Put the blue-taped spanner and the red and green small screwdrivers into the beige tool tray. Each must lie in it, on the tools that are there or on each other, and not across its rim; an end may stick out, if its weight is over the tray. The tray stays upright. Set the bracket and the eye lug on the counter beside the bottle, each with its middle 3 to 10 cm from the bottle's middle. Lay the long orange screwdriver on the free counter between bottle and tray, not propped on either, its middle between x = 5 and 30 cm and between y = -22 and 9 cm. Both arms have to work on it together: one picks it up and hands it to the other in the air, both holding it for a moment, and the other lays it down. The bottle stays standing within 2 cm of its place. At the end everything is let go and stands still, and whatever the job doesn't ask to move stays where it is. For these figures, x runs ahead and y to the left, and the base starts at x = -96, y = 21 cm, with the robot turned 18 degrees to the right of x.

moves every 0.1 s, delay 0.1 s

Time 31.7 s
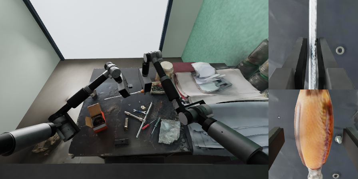C552 R520666376501600500524500403047e560611300 L493668370533594507523499403006e411624301 E500551

R501473501500492500500
R501473500501492500500
R507485486500491501500 L499502505500497500495e494496504
R513495474500490501500e518526490 L498505510500494500495e494495505
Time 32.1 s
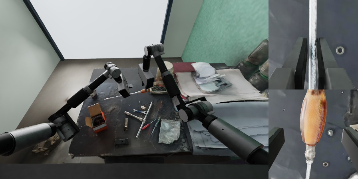C552 R520655375500600500536500407047e561611301 L494668370533594508524499403006e411624301 E500551

R521508457500485500500e528542479 L496508516500491500495
R528515447500481499500 L497509520500488500495
R529520442500481499500 L497509519500489500495
R529520442500480500500 L498508516500492500495
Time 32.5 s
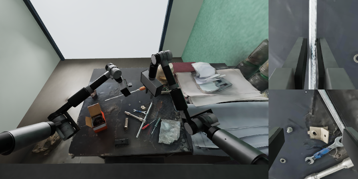C552 R530658353500600500560500420047e572628290 L492673377531594513539499408006e411622303 E500551

R528523444500481500500 L499505511500494500495e498494506
R528525447500482500500 L500503507500496500495e496494506
R522526458499485500500e534524468 L499501504
R517526468499488499500e529518474
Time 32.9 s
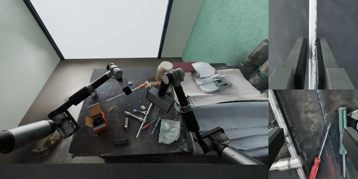C552 R540668332499600499579500439047e585642275 L492674381530594515545499411006e412621304 E500551

R512520480500491499500
R507514487500495500500
R503506494 Le495497503
R501501498 Le495496503
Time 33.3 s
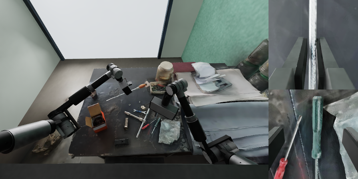C552 R544674326500600499584499446047e591646269 L492674381530594515545499411006e411621304 E500551

hold
hold
hold
R497505493500500500476 L500507499
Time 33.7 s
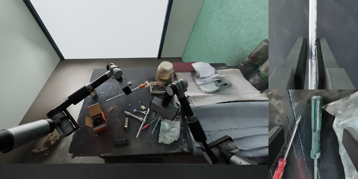C552 R544674326500600499584499446047e592647267 L492674381530594515545499411006e411621305 E500551

R494511486500500500476 L500515499
R493519484500500500492 L500520499
R493524485 L500523499
R497521490 L500518499
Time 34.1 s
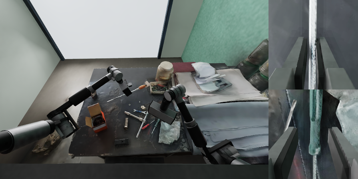C552 R541681320499600500585500447024e592648263 L492681382530594515546500411006e410622304 E500551

R500515496 L499512499
R500507499 L500505500e496497503
Le496496503
hold
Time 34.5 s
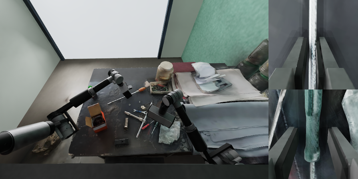C552 R541685319500600499585500447023e593650259 L492685380530594515545499411006e410622303 E500551

hold
hold
R500500500500500500477 L499500500500500500534
R500500500500500500477 L500500500500500500534
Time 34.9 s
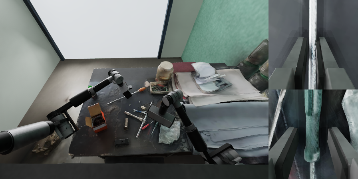C552 R541685319500600499585500447018e593650259 L492685381530594515545499411016e410622303 E500551

R500500500500500500489 L500500500500500500514
R500500500500500500489
R500500500500500500489
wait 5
R500491500 L499488499
R500481501 L498477498
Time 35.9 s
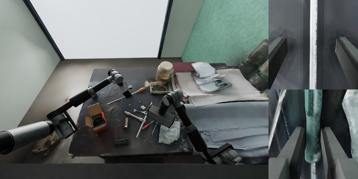C552 R541685319500600499585499447012e593649260 L492684381530594515545500411039e410622303 E500551

R501470505502504500490 L501471498498490501500
R501461509503507501490 L503468496496480501500
R503465517504510502490 L509470493495475501500
R505471525504512503490 L511476491494473501500
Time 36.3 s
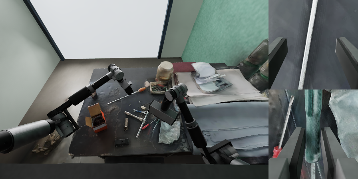C552 R542673322500600502581501441012e590647265 L492673379525595516563496422039e412620304 E500551

R509480539505515503490 L516482485494472501500e521496501
R512487552506518504490 L520487480494471501500e523495500
R514494555506519504490 L521492478494471502500
R514497556506519504490 L522496477493470501500
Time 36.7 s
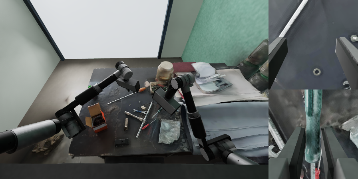C552 R546665339496599510564510424012e588644272 L498665373516597517591492459039e422619304 E500551

R514498556506519503490 L523500476493470501500
R515498556506519503490 L523501477493471501500e525492498
R514498555506518504490e492489516 L523503477493471501500e521489501
R514498555506518504490e491487517 L519504480494471502500
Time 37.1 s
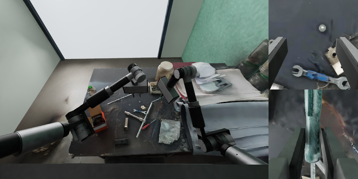C552 R552665364496598521539521410012e587640280 L507666363508599511600492505039e435618301 E500551

R512498551506517504490 L520508479494472502500
R512498547505516503490 L519511480493472501500
R509498538504513502490 L513512485495477501500e504485511
R507498531504510502490 L508511491497483502500
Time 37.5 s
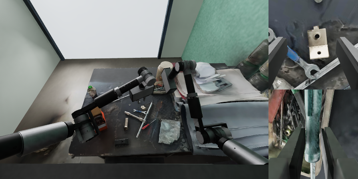C552 R558665385497595530514530406012e584634287 L515670354502600503588497547039e443614301 E500551

R505499521502507502490 L504508495497488502500
R504499513501504501490 L504505497498493501500
R501499506 L502501499500497500500
hold
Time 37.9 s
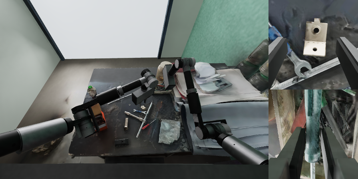C552 R560664393498594533505533406012e584632290 L516673352500600500580500561039e443610304 E500551

hold
hold
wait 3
R500508501 L502509499500504500500
R500516503 L504517497500509500500
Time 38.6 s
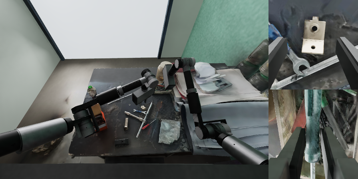C552 R560665393498594534505534406012e584632290 L517674352500600500580500560039e443610304 E500551

R501523503 L503524497500507500500
R500527503 L502528498
R500521502 L501522498
R500514501 L500514499
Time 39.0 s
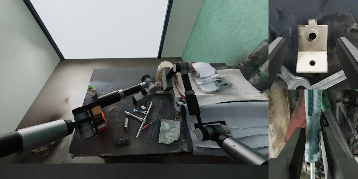C552 R559674395498594534505534406012e584633289 L518684352500600500584500554039e443611303 E500551

R500506501 L499507500
hold
hold
hold
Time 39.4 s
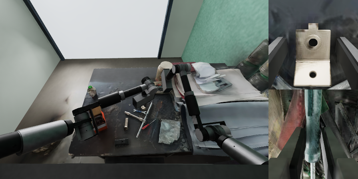C552 R559676395498594534505534406012e584633288 L518686352500600500584500554039e443612303 E500551

R500500499500500500514 L501499500500501500461
R500500499500500500513 L500499500500501500461
L499500500500500500477
L500500500500500500477
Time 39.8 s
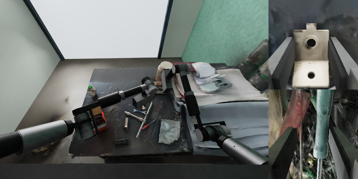C552 R559676395498594534505534406025e584633288 L518686351500600500585500553024e443612303 E500551

L501499500500500500477
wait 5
R500491499 L500490500
R500483498 L499481500
R498477495499499500500 L496468502499507500490
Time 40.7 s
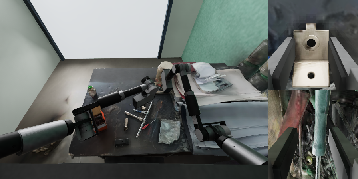C552 R559674394498594533505533406025e584633288 L518684351500600500585500553024e443611303 E500551

R496474491499498499500 L493459504499513500490
R491480482498495499500 L484463510500517500490
R487489473497494499500 L475470512500520500490
R482495462496492498500 L459481518500524500490e470501511
